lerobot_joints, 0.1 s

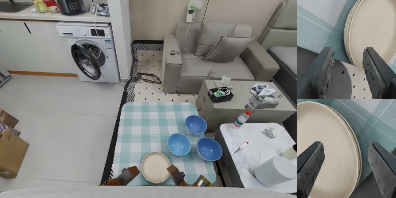R joints 89 -98 -117 -74 -15 42 107, 306 -161 99, 49 14 -86, -72 -50 -48, 34. L joints 82 93 -20 -75 18 43 -131, 293 74 132, 37 -40 -84, 45 -71 54, 22. Base. Camera 73 1 1056, 67 -1 -74, 0 -100 1
{"right_j1.pos": 89.2, "right_j2.pos": -98.3, "right_j3.pos": -117.5, "right_j4.pos": -73.6, "right_j5.pos": -15.3, "right_j6.pos": 41.7, "right_j7.pos": 106.8, "right_grip.pos": 41, "left_j1.pos": 82.4, "left_j2.pos": 92.9, "left_j3.pos": -19.7, "left_j4.pos": -75.2, "left_j5.pos": 18.3, "left_j6.pos": 42.8, "left_j7.pos": -131.0, "left_grip.pos": 26, "forward.pos": 0.0, "left.pos": 0.0, "turn_left.pos": 0.0}

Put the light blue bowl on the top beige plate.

{"right_j1.pos": 92.7, "right_j2.pos": -92.5, "right_j3.pos": -116.9, "right_j4.pos": -78.0, "right_j5.pos": -3.6, "right_j6.pos": 48.8, "right_j7.pos": 98.6, "right_grip.pos": 40, "left_j1.pos": 85.2, "left_j2.pos": 86.3, "left_j3.pos": -20.4, "left_j4.pos": -86.5, "left_j5.pos": 17.0, "left_j6.pos": 46.4, "left_j7.pos": -128.6, "left_grip.pos": 25, "forward.pos": 0.0, "left.pos": 0.0, "turn_left.pos": 0.0}
